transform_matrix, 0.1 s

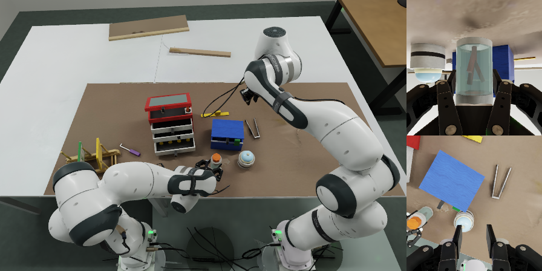R 494 -162 359, 3 1 -100, 42 -91 0, 35. L 320 -8 80, 75 -47 -47, 53 85 0, 54. Camera -143 49 1130, 51 0 -86, 0 -100 -1
right matrix: 0.909 0.416 0.033 0.494 0.416 -0.909 0.015 -0.162 0.036 0.000 -0.999 0.359; gripper: 0.035
left matrix: -0.395 0.530 0.750 0.320 0.250 0.848 -0.467 -0.008 -0.884 0.003 -0.468 0.080; gripper: 0.054

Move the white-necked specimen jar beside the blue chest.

right matrix: 0.940 0.339 0.039 0.478 0.339 -0.941 0.016 -0.152 0.043 -0.002 -0.999 0.340; gripper: 0.064
left matrix: -0.394 0.531 0.750 0.321 0.245 0.847 -0.471 -0.011 -0.886 -0.002 -0.464 0.059; gripper: 0.014
